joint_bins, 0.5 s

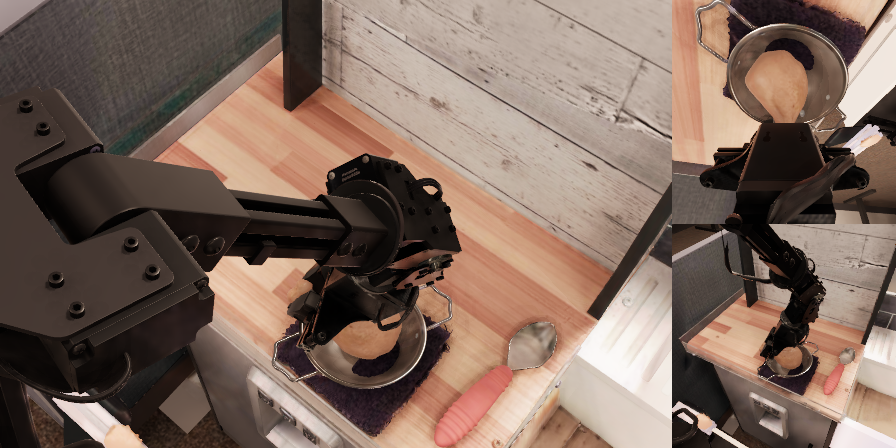R joints -10 12 37 27 60 42, 238 23 59, -16 43 -89, -94 -34 0, 17. Camera 42 -173 619, 39 35 -85, 66 -75 0

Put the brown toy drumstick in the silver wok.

127 123 127 128 132 129 156
